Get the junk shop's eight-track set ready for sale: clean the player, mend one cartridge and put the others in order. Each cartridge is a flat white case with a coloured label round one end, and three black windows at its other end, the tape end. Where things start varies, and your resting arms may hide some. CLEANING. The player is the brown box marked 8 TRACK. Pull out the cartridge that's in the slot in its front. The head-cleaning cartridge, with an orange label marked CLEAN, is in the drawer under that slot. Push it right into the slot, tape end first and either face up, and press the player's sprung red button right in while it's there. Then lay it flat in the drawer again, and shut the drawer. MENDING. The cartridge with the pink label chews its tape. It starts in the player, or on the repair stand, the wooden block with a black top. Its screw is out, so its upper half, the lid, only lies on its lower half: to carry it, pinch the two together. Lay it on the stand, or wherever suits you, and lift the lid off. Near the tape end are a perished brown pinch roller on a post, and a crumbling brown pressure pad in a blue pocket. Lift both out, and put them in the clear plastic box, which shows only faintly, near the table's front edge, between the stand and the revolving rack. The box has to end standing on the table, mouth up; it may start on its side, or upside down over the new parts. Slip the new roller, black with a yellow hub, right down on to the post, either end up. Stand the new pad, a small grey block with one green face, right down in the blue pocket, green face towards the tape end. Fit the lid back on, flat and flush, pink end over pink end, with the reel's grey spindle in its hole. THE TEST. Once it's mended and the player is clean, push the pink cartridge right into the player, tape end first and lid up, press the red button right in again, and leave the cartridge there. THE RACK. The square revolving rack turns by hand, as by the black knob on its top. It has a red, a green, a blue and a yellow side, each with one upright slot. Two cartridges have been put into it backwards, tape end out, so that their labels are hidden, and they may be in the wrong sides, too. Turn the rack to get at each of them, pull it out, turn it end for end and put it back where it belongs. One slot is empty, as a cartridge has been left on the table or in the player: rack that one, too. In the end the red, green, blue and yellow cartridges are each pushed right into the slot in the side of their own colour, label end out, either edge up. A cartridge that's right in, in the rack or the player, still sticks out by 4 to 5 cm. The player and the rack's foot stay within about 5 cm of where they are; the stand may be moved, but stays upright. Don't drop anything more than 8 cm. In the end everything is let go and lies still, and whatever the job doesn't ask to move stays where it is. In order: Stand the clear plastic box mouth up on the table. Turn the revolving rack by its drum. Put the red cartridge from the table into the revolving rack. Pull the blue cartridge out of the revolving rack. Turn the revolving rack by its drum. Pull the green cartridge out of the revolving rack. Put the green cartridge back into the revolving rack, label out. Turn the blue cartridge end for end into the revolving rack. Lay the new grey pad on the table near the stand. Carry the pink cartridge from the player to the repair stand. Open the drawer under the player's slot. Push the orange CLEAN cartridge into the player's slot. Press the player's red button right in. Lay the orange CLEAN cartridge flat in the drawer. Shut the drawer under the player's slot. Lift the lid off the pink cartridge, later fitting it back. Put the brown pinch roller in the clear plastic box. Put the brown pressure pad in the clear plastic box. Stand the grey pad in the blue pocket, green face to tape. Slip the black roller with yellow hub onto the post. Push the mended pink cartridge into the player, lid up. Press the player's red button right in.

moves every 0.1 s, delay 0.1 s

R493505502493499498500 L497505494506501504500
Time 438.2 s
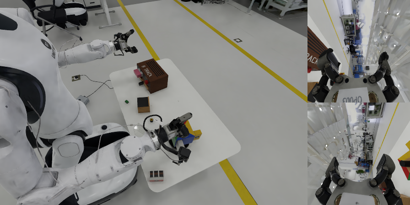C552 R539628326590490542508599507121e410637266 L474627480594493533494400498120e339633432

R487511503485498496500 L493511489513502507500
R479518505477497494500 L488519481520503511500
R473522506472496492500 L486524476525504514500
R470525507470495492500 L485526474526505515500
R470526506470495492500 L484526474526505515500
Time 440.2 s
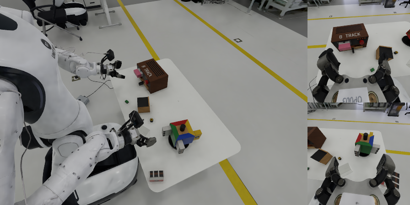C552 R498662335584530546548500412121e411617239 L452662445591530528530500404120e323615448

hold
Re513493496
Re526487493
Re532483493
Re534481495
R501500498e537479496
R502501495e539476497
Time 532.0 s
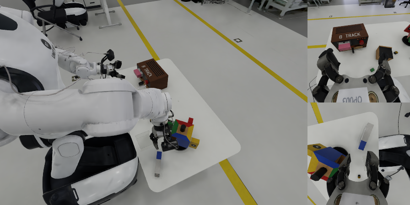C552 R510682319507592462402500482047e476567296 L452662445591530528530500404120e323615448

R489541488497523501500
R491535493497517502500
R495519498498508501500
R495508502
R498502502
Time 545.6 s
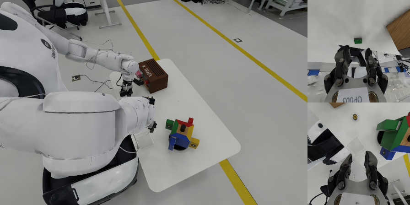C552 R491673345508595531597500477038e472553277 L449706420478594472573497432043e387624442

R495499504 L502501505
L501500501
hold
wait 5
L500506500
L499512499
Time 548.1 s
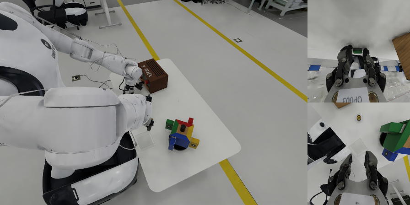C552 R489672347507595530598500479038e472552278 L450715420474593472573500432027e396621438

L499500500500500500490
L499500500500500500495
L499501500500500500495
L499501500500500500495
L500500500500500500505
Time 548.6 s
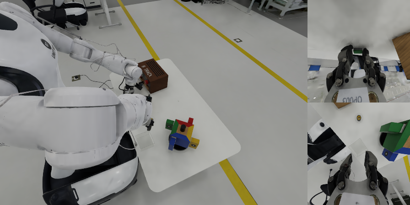C552 R489672347507595530598500479038e472552278 L450715420475593472573500432025e395621439

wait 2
L502489497498502498500
L503478493497505495500
L507472484493512489500
L510471475489519484500
L512471469489521481500e486494519
L512472468490520480500e489492518
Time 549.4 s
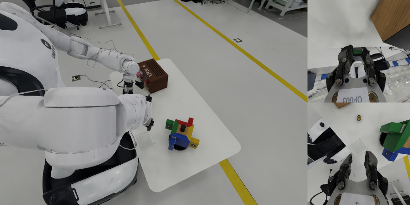C552 R489672347507595530598500479038e472552278 L453703412485593465556479420025e389620445

L512475470492521479500
L514477468493521479500
L512483466494520479500
L512487466494519478500
L510493467495519478500
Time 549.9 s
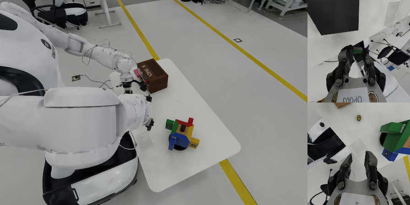C552 R489672347507595530598500479038e472552278 L461692395506589454510454412025e384619450

L510497468497519477500
L509504469498518477500
L508508470499518477500
L507515472500518477500
L506519474501517476500
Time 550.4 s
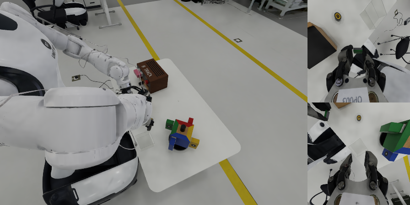C552 R489672347507595530598500479038e472552278 L468692380527579445459458419025e382622448

L504526479502516476500
L502529481503515476500
L500531487503513478500
L498530490503511481500
L497525495503507487500
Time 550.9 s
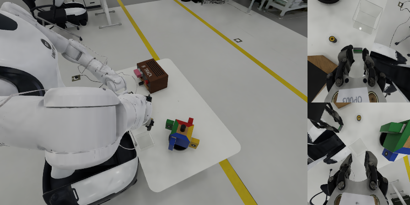C552 R489672347507595530598500479038e472552278 L471704372545565439426489434025e381625444

L497519496503505492500
L499515497501503495500
L499514497
L498509498
L498503498
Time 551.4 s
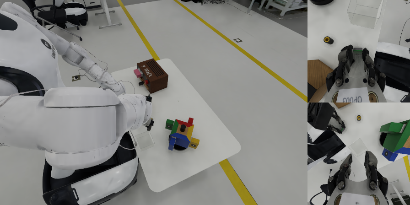C552 R489672347507595530598500479038e472552278 L471712371549562438422500438025e383627440

L499501498
L499501498
L499501498
L499501499
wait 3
L499501500501500500517
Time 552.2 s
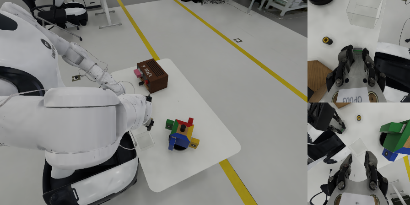C552 R489672347507595530598500479038e472552278 L471713371549561438421500438025e383627439

L499501500501500500517
L499501501500500500512
hold
hold
hold
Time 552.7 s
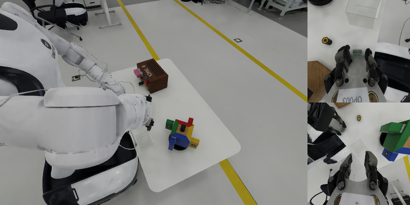C552 R489672347507595530598500479038e472552278 L471713370549561438421500439041e382627440

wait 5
L497488505
L494475509
L491470523496488502500
L487473536492476505500
L479481546489472506500
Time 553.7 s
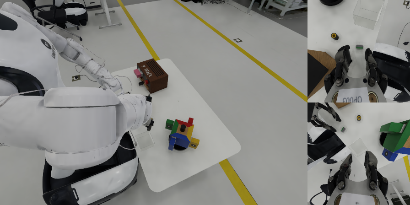C552 R489672347507595530598500479038e472552278 L467705378554561443430496429042e374625447

L479482548488471505500
L480483551487471503500
L481483552485472502500
L481485554484472501505
L483485556484472500505
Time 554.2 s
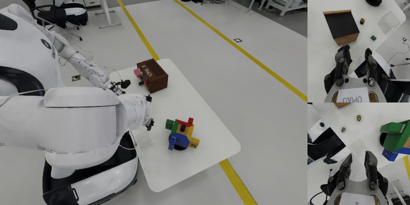C552 R489672347507595530598500479038e472552278 L457697405575555463476471407043e350619457

L485487556484473499500
L487488557483473497500e469490499
L490489555482474496500e474494496
L492491555481474495500
L497492555481474493500
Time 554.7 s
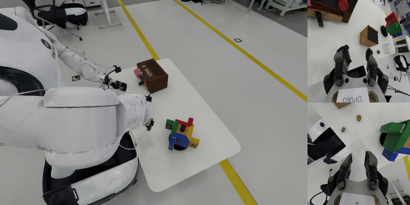C552 R489672347507595530598500479038e472552278 L451691433589544488518441421046e335614457

L499494553480475492500
L504496548480476489505
L508497545480477488505
L512500540479478487500
L516500538479478486500
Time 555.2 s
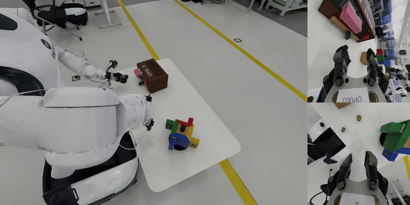C552 R489672347507595530598500479038e472552278 L451690458595528514532413461051e333618451

L521501531480480484500
L525501525481481482500
L522502517484485486500
L519501511488490489500
L512498506494495493500
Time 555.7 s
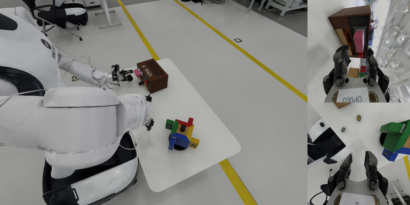C552 R489672347507595530598500479038e472552278 L460692471592513537514401501051e342630440

L506497502499498498500
L503496502
L503496502
L502497502
L503496502
L502497502
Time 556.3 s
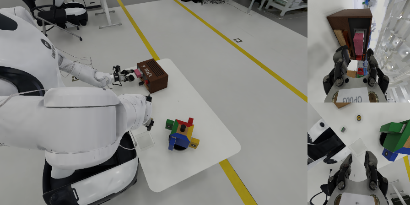C552 R489672347507595530598500479038e472552278 L462692471591511539511401504051e346632438

L501498501
hold
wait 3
L508501503
L514502505
L515501505
